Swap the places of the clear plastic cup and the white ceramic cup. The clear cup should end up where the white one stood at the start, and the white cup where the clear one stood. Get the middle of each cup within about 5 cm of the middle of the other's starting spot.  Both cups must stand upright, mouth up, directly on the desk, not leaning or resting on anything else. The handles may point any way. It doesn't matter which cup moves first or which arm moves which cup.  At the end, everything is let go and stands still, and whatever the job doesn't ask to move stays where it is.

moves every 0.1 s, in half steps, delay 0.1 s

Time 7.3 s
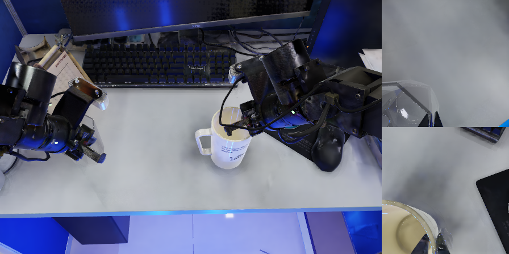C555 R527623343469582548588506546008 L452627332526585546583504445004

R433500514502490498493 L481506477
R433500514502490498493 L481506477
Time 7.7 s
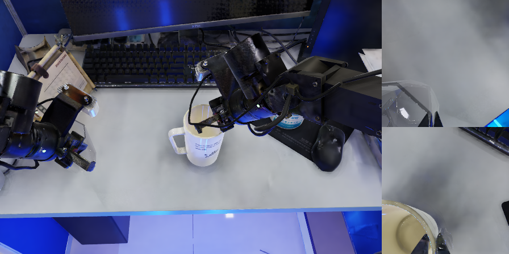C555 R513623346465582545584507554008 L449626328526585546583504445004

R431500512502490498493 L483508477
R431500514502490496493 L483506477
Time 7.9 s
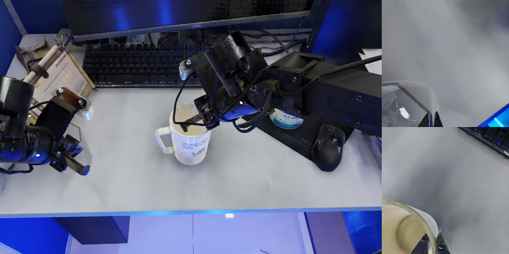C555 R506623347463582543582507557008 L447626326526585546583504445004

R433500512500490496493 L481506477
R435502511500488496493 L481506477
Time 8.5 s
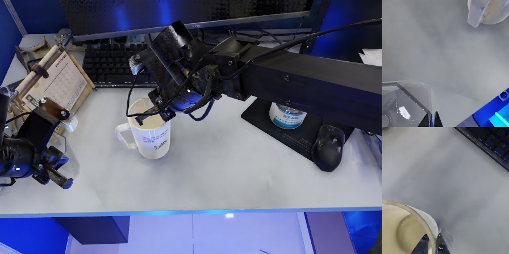C555 R484622351458582539574506567008 L441626321526585546584505445004

R434504506500486496493 L485506477
R434504504500486496493 L485508477
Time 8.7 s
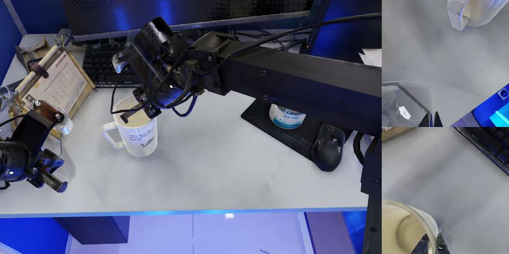C555 R477622352457582538571506570008 L440626319526585547584505445004

R434504504500486496493 L487508479
R434502504500486498493 L489506481
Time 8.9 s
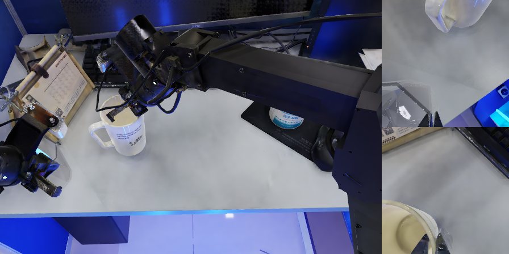C555 R470623353455582536569506573008 L438626317525585547584505445004

R438506503498486498493 L493506484
R448510503498486496493 L497506486
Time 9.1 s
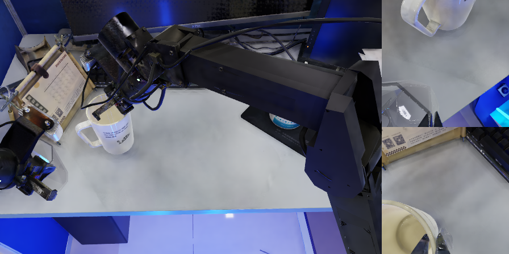C555 R463623354453582534565506575008 L437626316525585547584505445004

R464512500498488496493 L499506490
R480520497500492496493 L499506490
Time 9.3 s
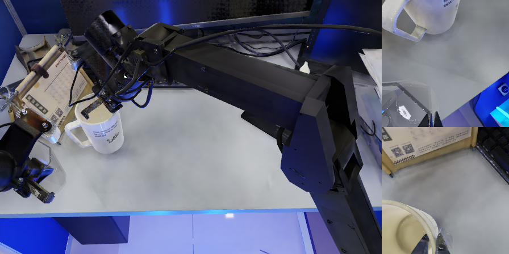C555 R457623355452582532562506578008 L436626315525585546583505445004

R488522497 L499506490
R488522499 L499506490
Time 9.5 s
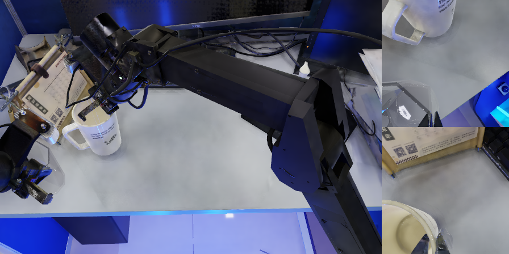C555 R456626355452582530561506579008 L436626315525585547583505445004

R488516501 L498508492
R492510502 L500508494
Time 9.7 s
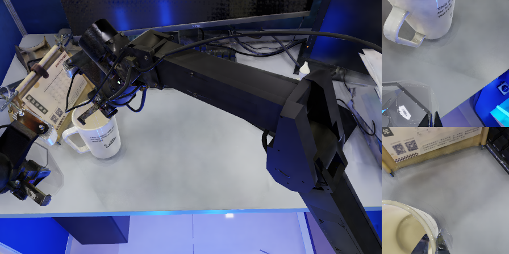C555 R455628355452583530561506579008 L435626314525585546583505445004

R496510500 L502506496
R498512500 L504506496
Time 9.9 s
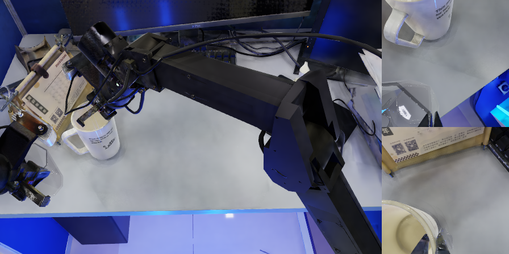C555 R454629355452582530560506579008 L435626314525585546583505445004

R500516498 L504506496
R500512498 L502504496
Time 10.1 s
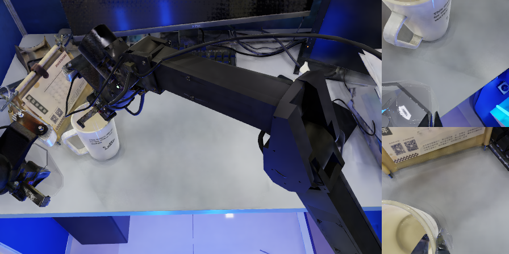C555 R454630355452582530560506579008 L435627314526585546583505445004

R500508500
R502504500
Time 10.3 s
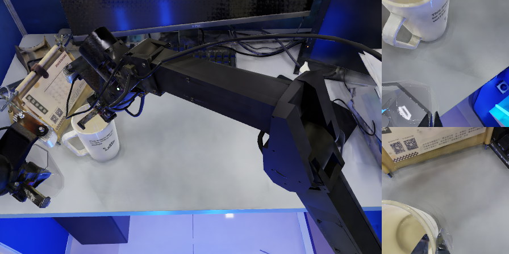C555 R453631355452582530560506580008 L435627314526585546583504444004

R504504500
R504502498
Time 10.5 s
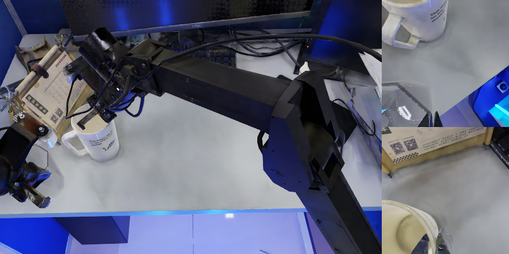C555 R453631355452582530560506580008 L435627314527585545583504444004

hold
hold
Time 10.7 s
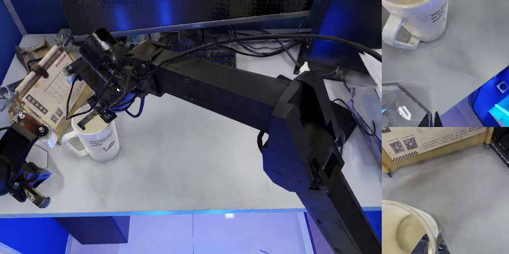C555 R453632355452582530560506580008 L435627314527585545583504444004

hold
hold
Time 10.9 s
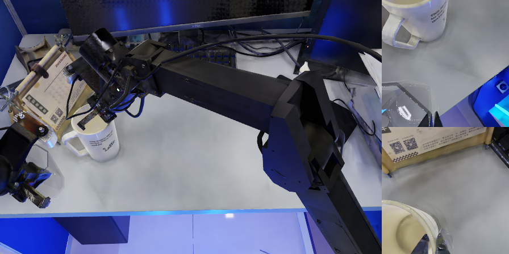C555 R453632355452582530560506580008 L435627314527585545583504444004

hold
hold
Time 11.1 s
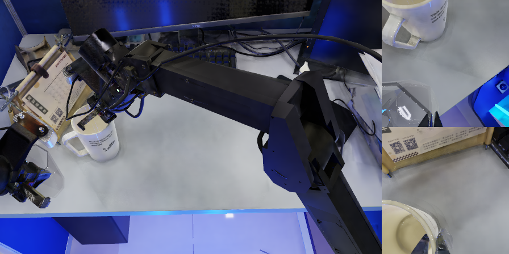C555 R453632355452582531560506580008 L435627314527585545583504444004

hold
R502500500500500498537
R502500500498500498537
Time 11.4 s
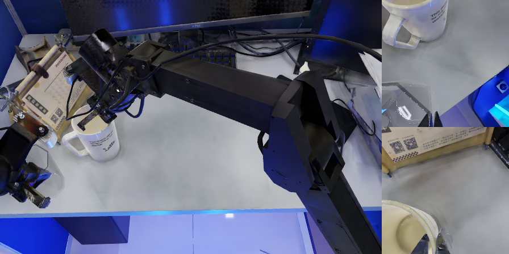C555 R453632355452582531560506580012 L435627314527585545583504444004

R506486498498500498527
R510478493498500496508
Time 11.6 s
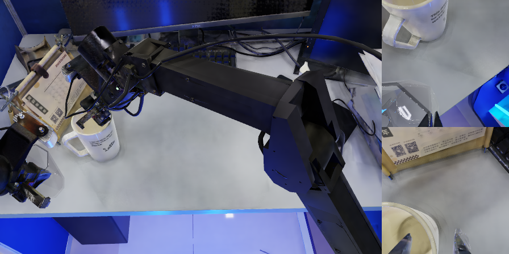C555 R453630355451582531560506580040 L435627314527585545583504444004

R519456489
R525440487
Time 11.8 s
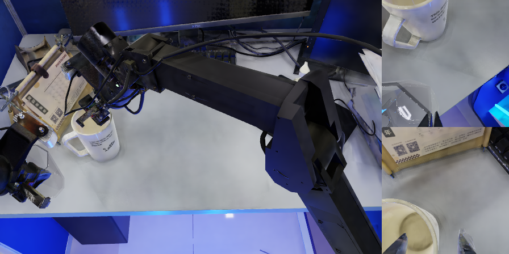C555 R454627354452582531560505580043 L435627314527585545583504444004

R543454482500506498500
R561476479498512498500
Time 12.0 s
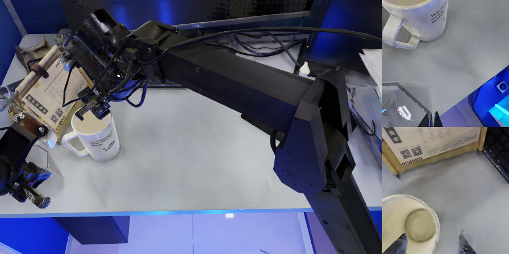C555 R457620353451582531560505580044 L435627314527585545583504444004

R571496482498516496506
R571500484500518498506
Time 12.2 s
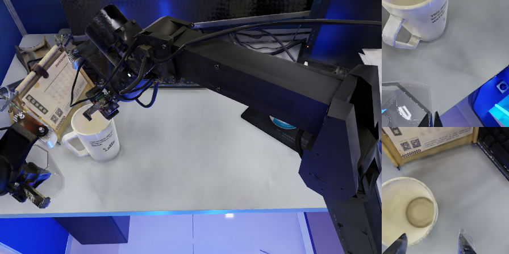C555 R463618350453582532563505578045 L435627314527585545583504444004

R571500486500518498506 L516500501
R567498486500518500500 L534500502500502500497
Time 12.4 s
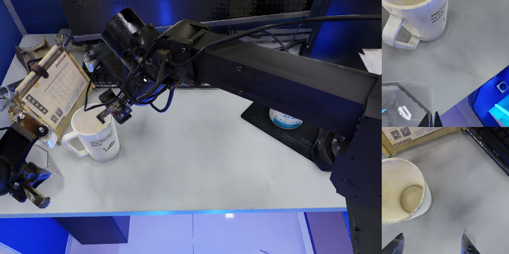C555 R470617348456583535567505574049 L436627313527585545583504444004

R569500486500518500500 L552500505500504500497
R571500484500518498500 L562498507
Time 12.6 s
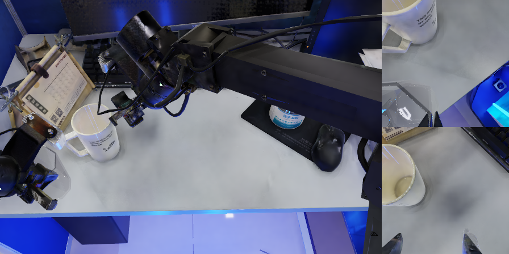C555 R477616346457582537571505570052 L440627313528586543581503441004

R571500484500516498506 L568496510502500500497
R571500484500516498506 L567494514504500500497
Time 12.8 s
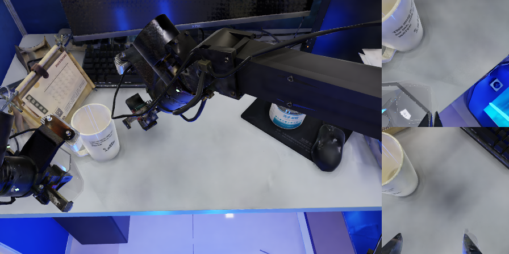C555 R484616344459582540574504567053 L447628313529586542579503439004

R571502484500518498506 L569490516506500500497
R571502482500518498500 L571490516506500500497
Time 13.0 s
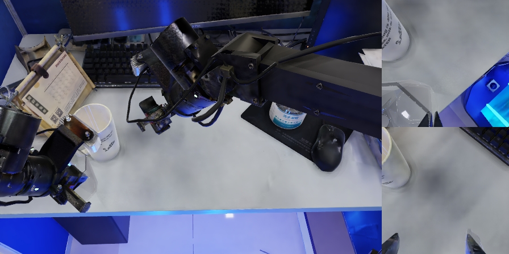C555 R491615342461582542577504563057 L454628313530586541578503437004

R571502482500518498505 L571490516506500498497
R571502484498518496500 L571490518504500498497
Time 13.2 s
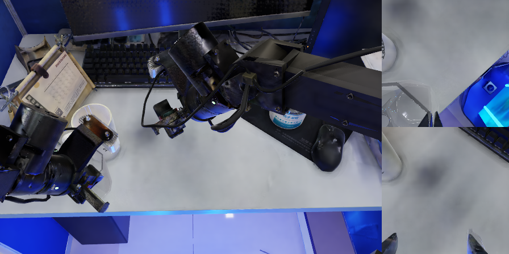C555 R498614340464582544581504559060 L461628313530586540576503435004

R573504484498518496500 L571488518504500498497
R575506480498518496500 L573488518506502498497
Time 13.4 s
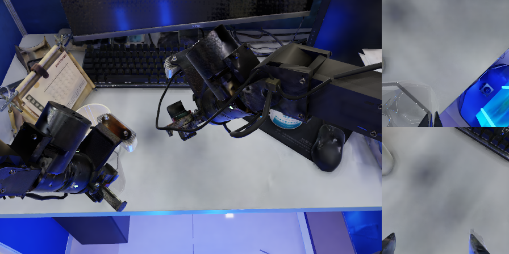C555 R504613338466581547584504555062 L468628314531587539575503434004

R575506478498516496505 L573490518506502498497
R575506480498516494505 L573490518506502498497
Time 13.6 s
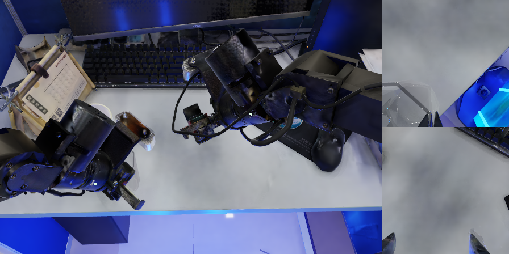C555 R512612336468581549586504550064 L475628314532587538573503432004

R575508480496518494506 L573490518506502498497
R575508480496518494500 L573490518506502498497
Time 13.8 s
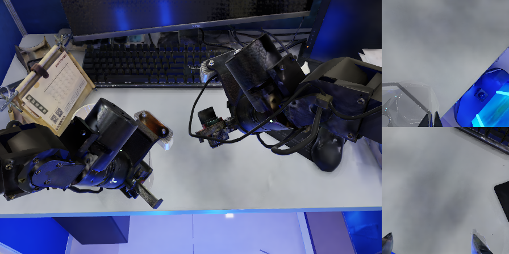C555 R518611334471581551589503546068 L482628315533587537571503430004

R575508478496518496505 L575488518506502498497
R575506478496516496500 L575488518506502498497
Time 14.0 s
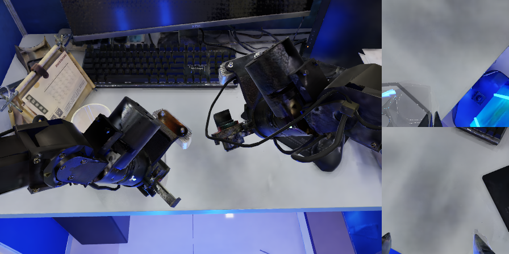C555 R525611332473581552591503541071 L489628316534587537570503428004

R575506478496516494505 L573490520504502498497
R575508478496516494500 L573490520504502498497
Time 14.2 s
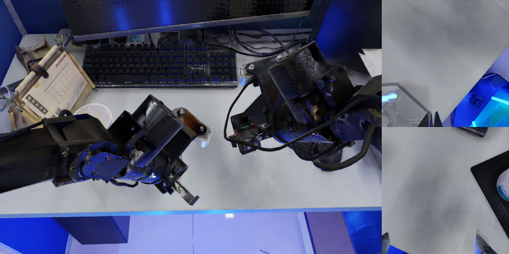C555 R532610330476581554593503537073 L497628317535587536568503427004

R575508478496516494500 L573490520506502498497
R575506478494516494500 L573490518506502500497
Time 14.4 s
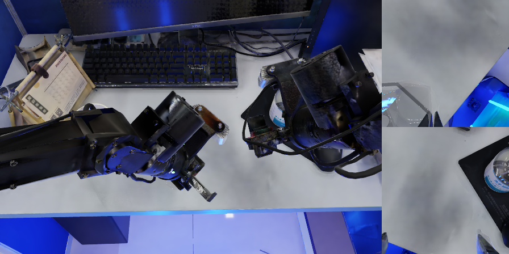C555 R539609328479581556595503531076 L504628318536586535567503425004

R573506476494514494506 L573490518504502500497
R572508474494514494506 L571490518504504500497
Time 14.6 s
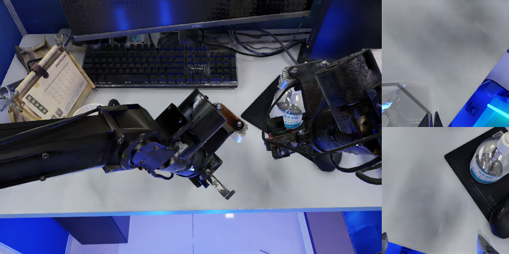C555 R547608326483580557597502525077 L511628320536586535565503424004

R572508474494514496506 L569492518504504500497
R571508476494512496500 L569492516504504500497
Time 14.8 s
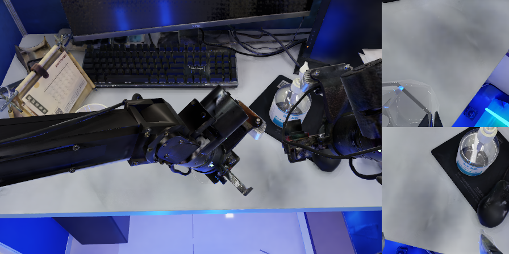C555 R554608324487580558598502520082 L519628321537586534563503423004

R569508476492512496500 L569492516504504500497
R565508475492510496500 L569492516504504500497
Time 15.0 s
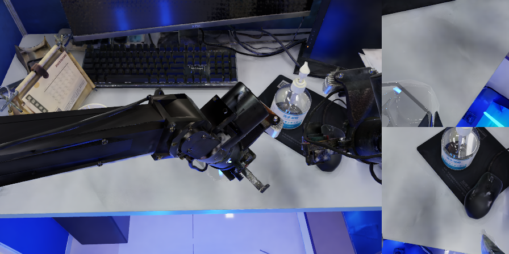C555 R561607322491580559599501514084 L526628323538586534562503421004

R551508479492508496500 L569492518504504500497
R537510482492504498500 L569492518502506500497
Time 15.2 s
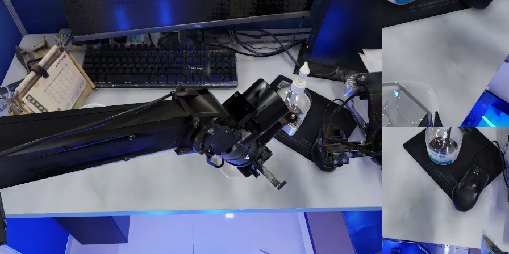C555 R568607320494580560600500509084 L533628324539586533560503420004

R519510489494500500500 L565496516502506500497
R504510494494498500500 L555500513502506502497
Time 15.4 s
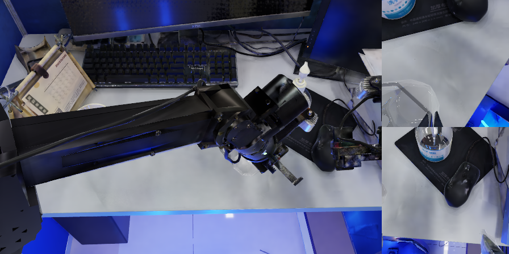C555 R571607318496580560600500507084 L540628326540586532559503419004

R498512498494498500500 L542500508
R498512500492498500500 L526506505
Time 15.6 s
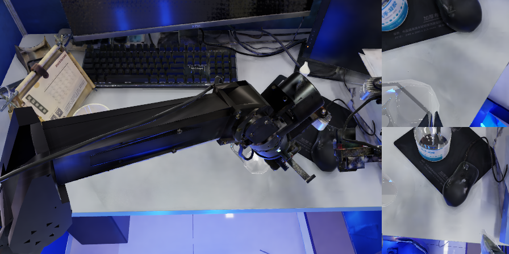C555 R572607318496580560600500507084 L545629327540586531557503418004

R498510500494498500500 L518512505
R498508500494498500500 L516514505504500498497
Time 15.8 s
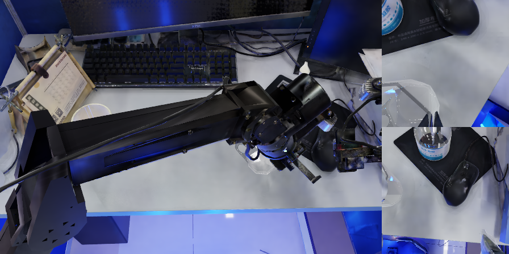C555 R572607318496581559600500508084 L547631327539587530557503418004

R500506500 L516506505
L512502505504500496497
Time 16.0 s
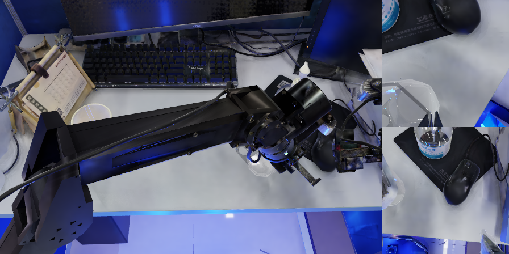C555 R571608318495581558600500508084 L548633328539587530556503417004

L508506502
L506508502
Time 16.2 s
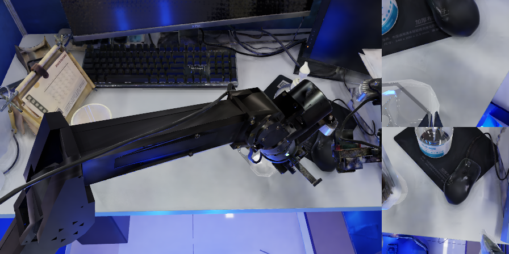C555 R571608318495582557600500509084 L549634328540587530556503417004

L504508504
L504506504
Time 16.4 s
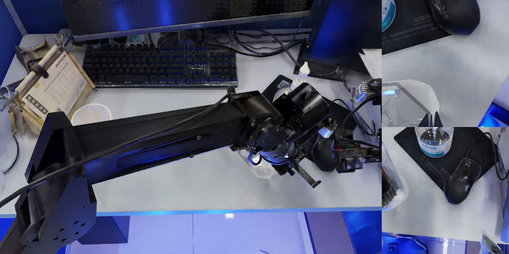C555 R571608318495582557600500509084 L549635328540587530556503417004

L504500504
L502498504
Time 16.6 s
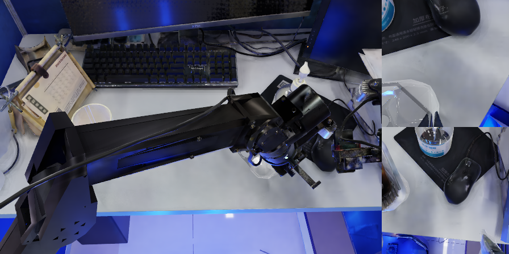C555 R571608318495582557600500509084 L549636328540586530556503417004

hold
hold
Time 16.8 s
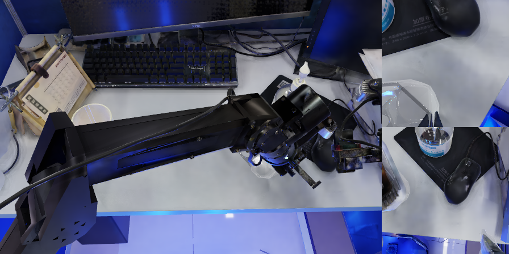C555 R571608318495582557600500509084 L549636328541586531556503417004

L500500502504500500540
L500500502504500500540
L500498502502498500530
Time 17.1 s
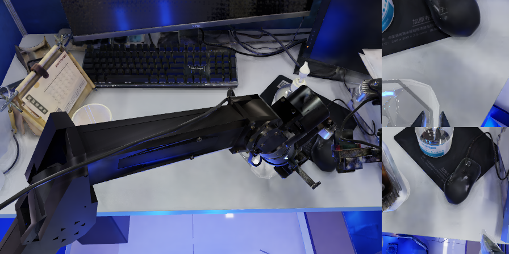C555 R571608318495582557600500509084 L549637328541586531556503417024

L502492502502498500510
L502494500
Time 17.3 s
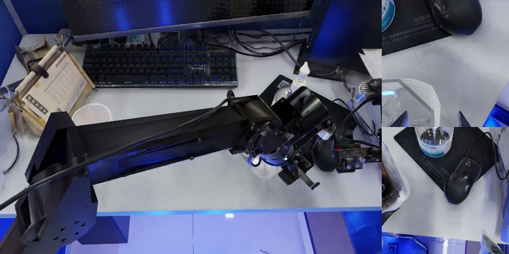C555 R571608318495582557600500509084 L549636328540586531556504417042

hold
hold
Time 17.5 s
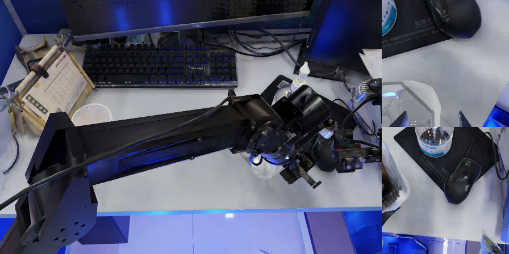C555 R571608318495582557600500509084 L549636328541586532556504417043

hold
L492488500
